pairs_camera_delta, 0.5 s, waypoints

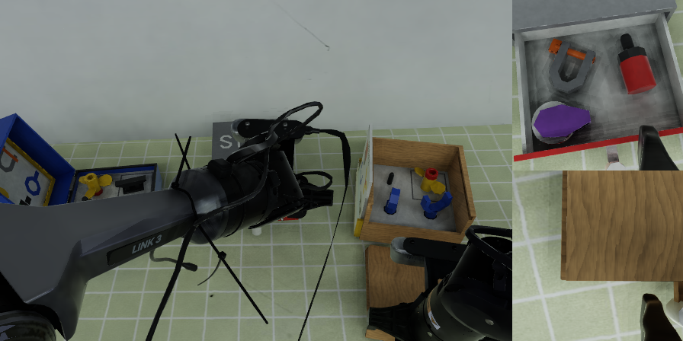R 201 210 528, 6 54 84, 98 12 -15, 29. L 31 37 613, 10 11 99, 99 6 -10, 30. Camera 581, -4 -67 -74

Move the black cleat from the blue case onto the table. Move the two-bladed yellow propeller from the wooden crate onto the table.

R: position x=+94 y=-176 z=+27 rotation rx=+17.4 ry=-1.8 rz=-5.6 grip=+1 | L: position x=+0 y=+0 z=+0 rotation rx=+0.0 ry=+0.0 rz=-0.1 grip=-1
